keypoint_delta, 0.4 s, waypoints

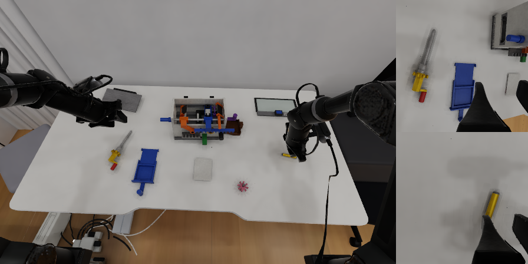R 344 631 330, 26 97 2, 6 0 -100, 29. L -246 479 353, 37 89 27, 92 -39 4, 42. Camera 684, 0 84 54, 100 0 0

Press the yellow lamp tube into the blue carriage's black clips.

R507543503500500494499500505 L500500500496502500504498500
